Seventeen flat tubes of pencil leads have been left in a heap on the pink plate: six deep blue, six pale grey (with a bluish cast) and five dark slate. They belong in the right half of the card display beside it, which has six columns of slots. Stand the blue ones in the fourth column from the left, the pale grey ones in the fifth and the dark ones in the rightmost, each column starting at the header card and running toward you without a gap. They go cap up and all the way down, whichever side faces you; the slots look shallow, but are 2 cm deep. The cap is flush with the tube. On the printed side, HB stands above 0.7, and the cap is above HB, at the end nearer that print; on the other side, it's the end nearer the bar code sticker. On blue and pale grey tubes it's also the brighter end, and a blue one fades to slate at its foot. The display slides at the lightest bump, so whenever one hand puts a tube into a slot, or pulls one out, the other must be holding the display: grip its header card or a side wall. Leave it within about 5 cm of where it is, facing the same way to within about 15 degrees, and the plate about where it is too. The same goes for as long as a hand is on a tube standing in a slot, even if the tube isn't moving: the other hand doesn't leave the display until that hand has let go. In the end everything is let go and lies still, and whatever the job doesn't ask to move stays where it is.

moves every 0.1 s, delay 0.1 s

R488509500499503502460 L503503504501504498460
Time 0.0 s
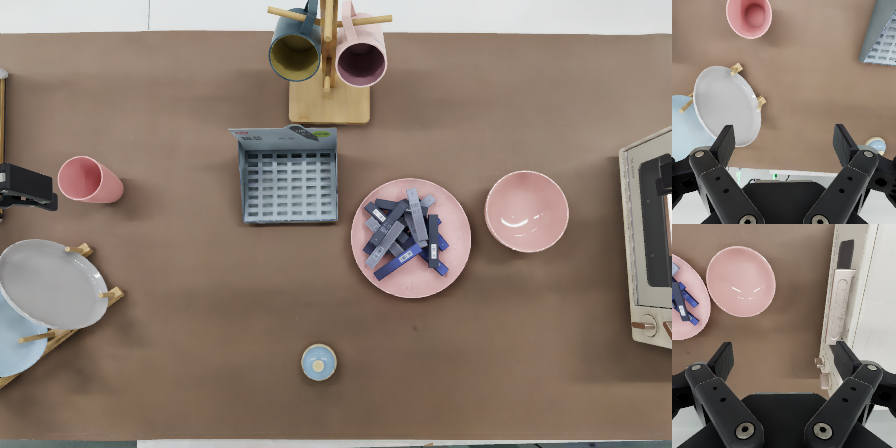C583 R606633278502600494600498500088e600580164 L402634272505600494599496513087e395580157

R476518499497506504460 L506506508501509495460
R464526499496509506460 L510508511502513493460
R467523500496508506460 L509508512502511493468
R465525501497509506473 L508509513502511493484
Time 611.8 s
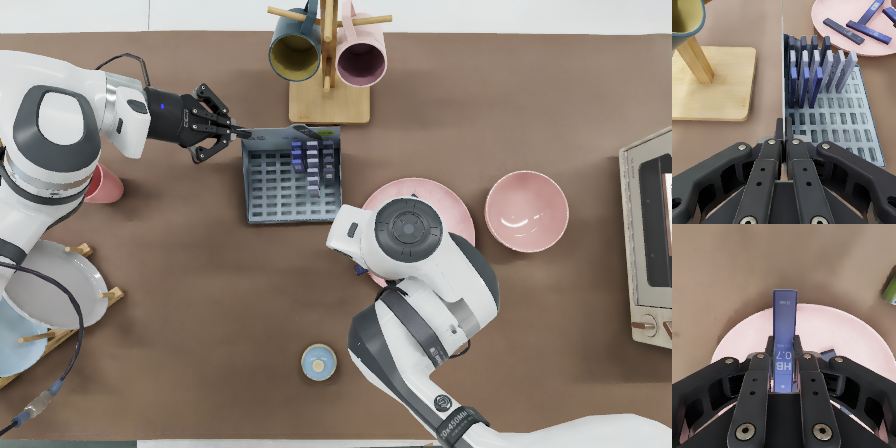C583 R517700258503600493459507591018e583586175 L460682313577564502502500400003e395601199

R463491508505471505490 L495503500
R462492508505471505490 L495503500
R462493508504471505490 L495503500
R461493508504471504490 L495503500
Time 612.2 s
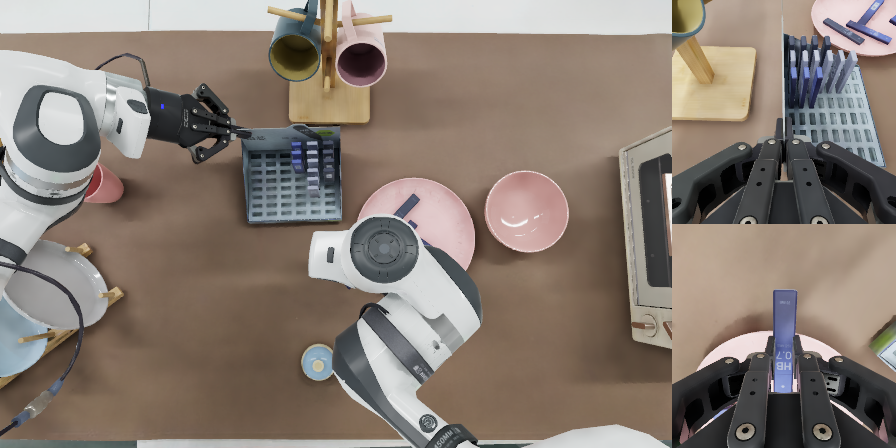C583 R511699255503600495435506576018e582586174 L460682313577564502502500400003e395601199

R460494508504471504490 L495503500
R459495508503471504490 L495503500
R459495508503471504490 L495503500
R459496508503471504490 L495503500
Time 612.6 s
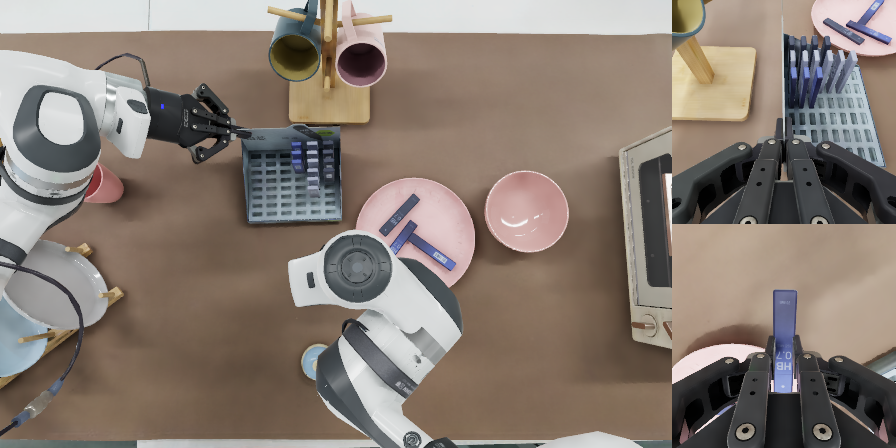C583 R505698252504600497416505554018e580587174 L460682313577564502502500400003e395601199

R459497508502471504490 L495503500
R459499507502471504490 L495503500
R459501506502471504490e485511513 L495503500
R463508508502476504490e484513514 L495503500
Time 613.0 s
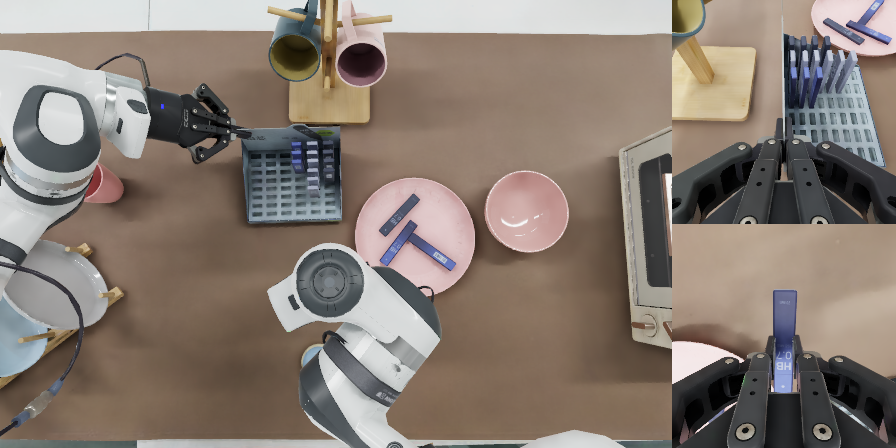C583 R498699249504600498404504528018e578588176 L460682313577564502502500400003e395601199

R466514509502480504490 L495503500
R473511513502487504490 L495503500
R478513517503492504490 L495503500
R481513519503496504490 L495503500
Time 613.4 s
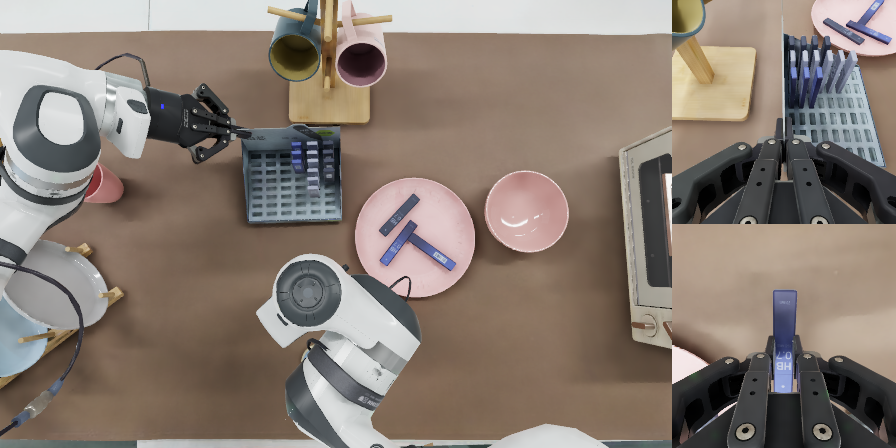C583 R493704247504600498401504510018e576590178 L460682313577564502502500400003e395601199

R482509519503497505490 L495503500
R482509518503498505490 L495503500
R483507517503498504490 L495503500
R483506516503498504490 L495503500
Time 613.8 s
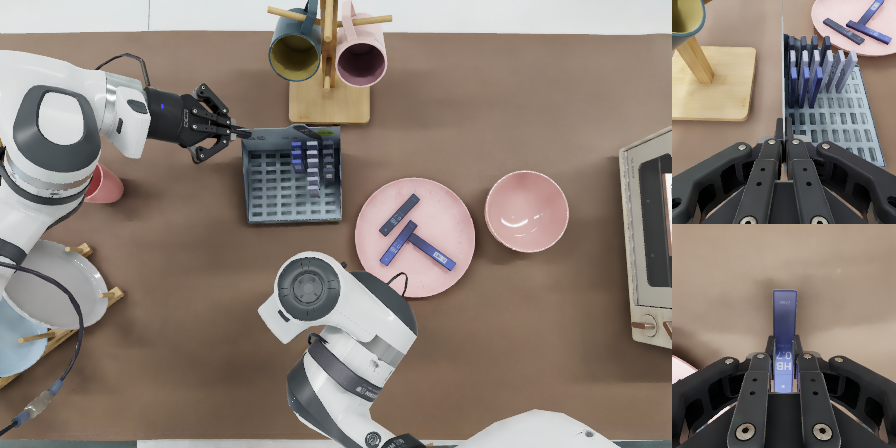C583 R493708247504600497400504509018e575591180 L460682313577564502502500400003e395601199

R483506516503498504490 L495503500
R483506516503498504490 L495503500
R484504516503499504490 L495503500
R484504516504499504490 L495503500
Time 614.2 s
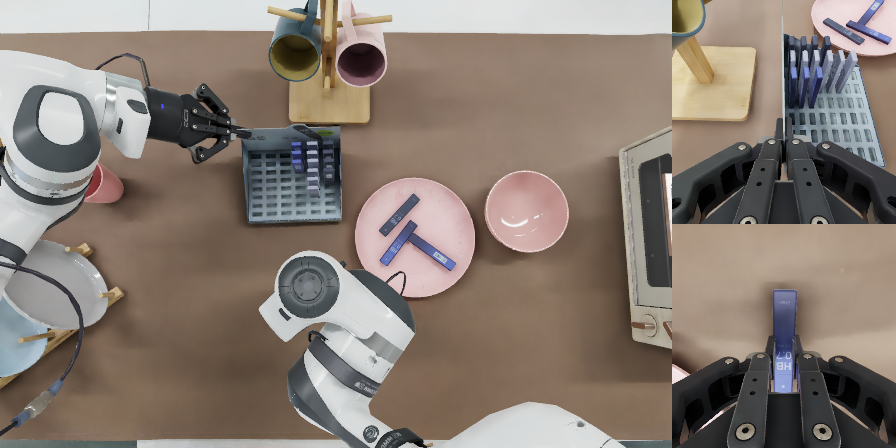C583 R492711247504600497400504508018e574592181 L460682313577564502502500400003e395601199

R484504516504499504490 L495503500
R484502515504499504490 L495503500
R484500514503499504490 L495503500
R485499514503499504490 L495503500
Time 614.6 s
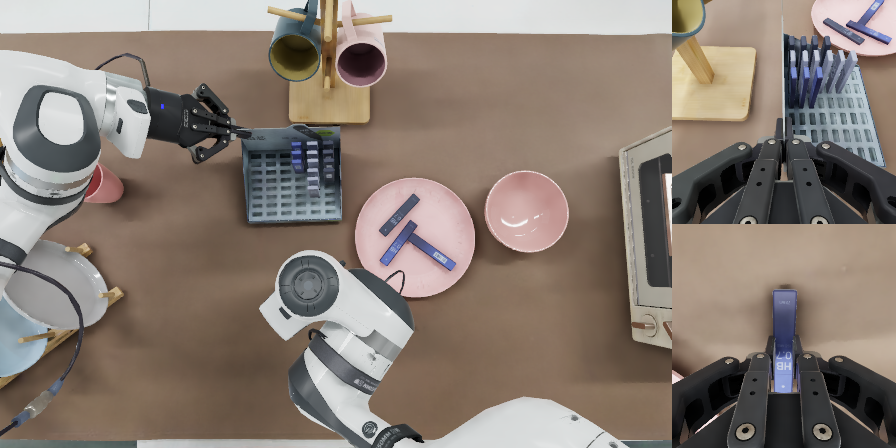C583 R492712248504600497400504508018e574593182 L460682313577564502502500400003e395601199

R485498514504499504490 L495503500
R485497515504499504490 L495503500
R485497514504499504490 L495503500
R488498512502499503490 L495503500
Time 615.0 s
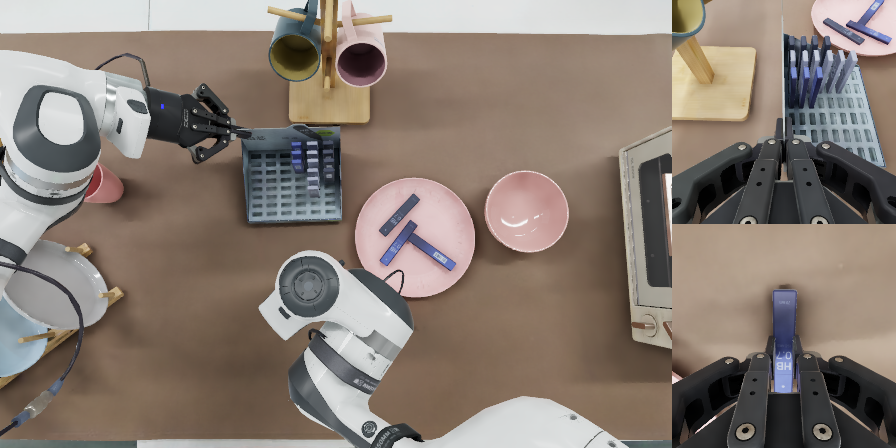C583 R491712249502600499400502508018e574593182 L460682313577564502502500400003e395601199

R490499509 L495503500
R493499507 L495503500
R496500505 L495503500
R498500502 L495503500
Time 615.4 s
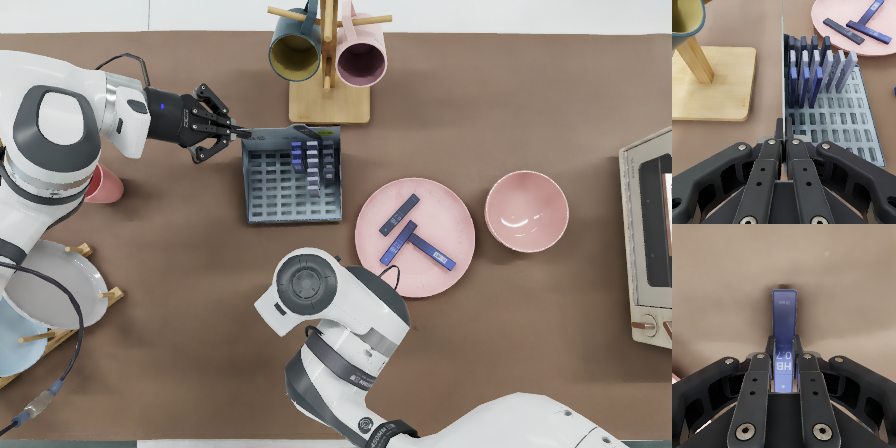C583 R489712251500600500400500507018e573594183 L460682313577564502502500400003e395601199

L495503500
L495503500
R501499498 L495503500
R502499498 L495503500
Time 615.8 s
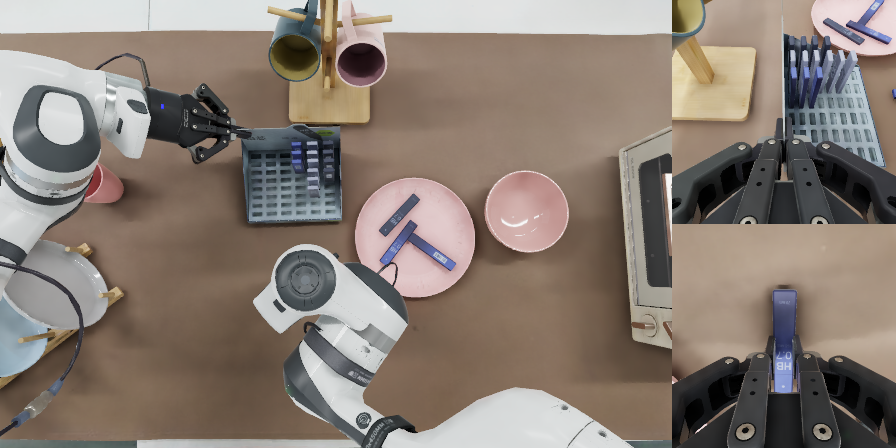C583 R488712252500600500400500507018e572594184 L460682313577564502502500400003e395601199

R502499498 L495503500
R502499498 L495503500
R502499498 L495503500
R502499498 L495503500
R502499498 L495503500
R502499498500501499527 L495503500
R502499498500501499527 L495503500
R502499499500501500527 L495503500
R501498499500501500520 L495503500
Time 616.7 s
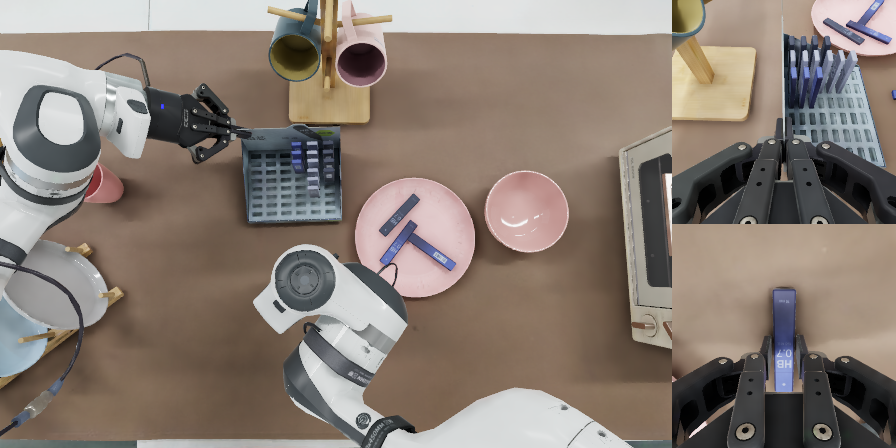C583 R488712252500600500400500507031e572594184 L460682313577564502502500400003e395601199

R501498499500501500507 L495503500
R501498499 L495503500
R501498499 L495503500
R501498499 L495503500
R501498499 L495503500
R501498499 L495503500
L495503500
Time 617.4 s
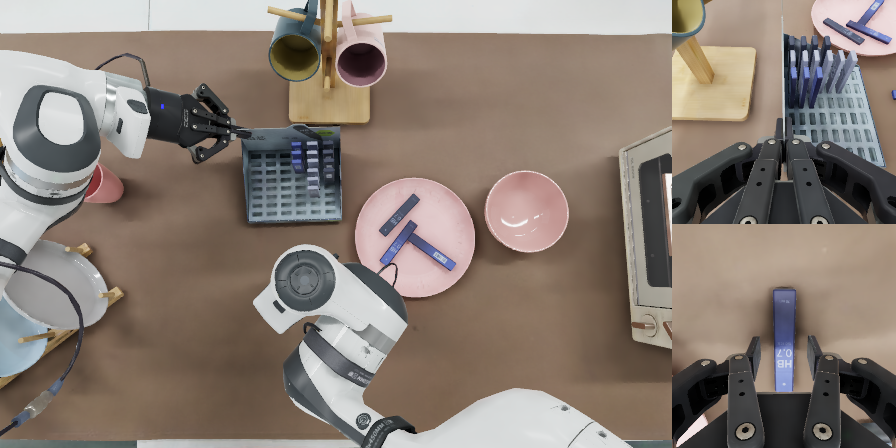C583 R488712252500600500400500507045e572594184 L460682313577564502502500400003e395601199

L495503500
R501495505497500500500 L495503500
R501490511493500500500 L495503500
R501490519488500501500 L495503500
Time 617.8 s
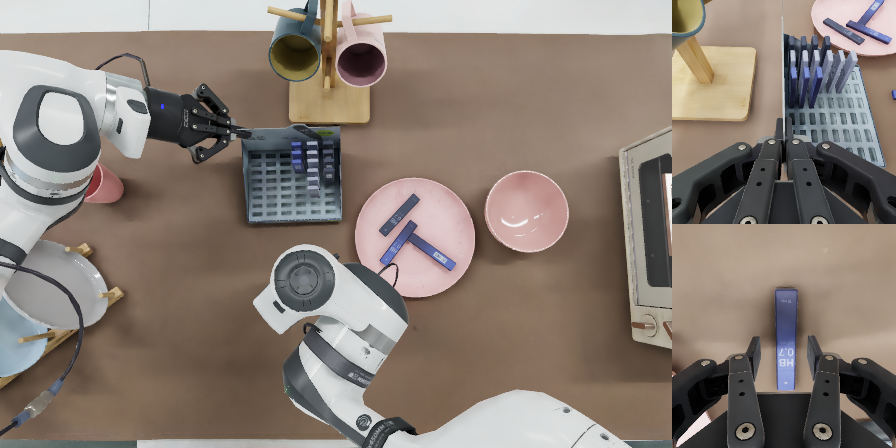C583 R489711252501600499400502507045e573594184 L460682313577564502502500400003e395601199

R498492526484500503500 L495503500
R493499523486499505500 L495503500
R489507523486498506500 L495503500
R486512520486498506500 L495503500
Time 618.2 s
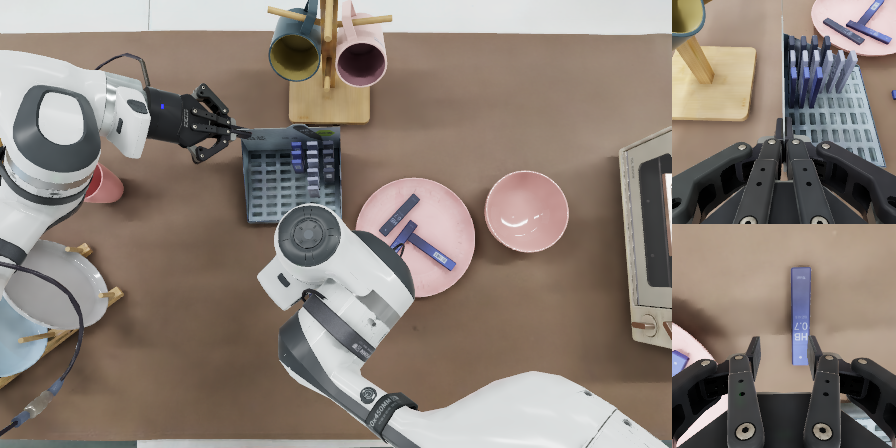C583 R493706257503599490401504509045e573596187 L460682313577564502502500400003e395601199

R486513517486498505500 L495503500
R485512517487498505500 L495503500
R486513514490498506500 L495503500
R486515512492498506500 L495503500
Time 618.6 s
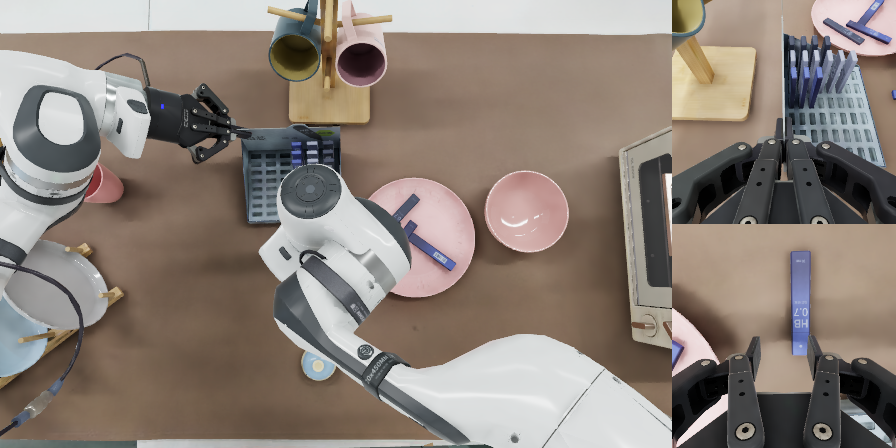C583 R492707260503598481401505509045e572601193 L460682313577564502502500400003e395601199

R487513508493498506500 L495503500
R489513505494498505500 L495503500
R489513504495498505500 L495503500
R489514503496498505500 L495503500
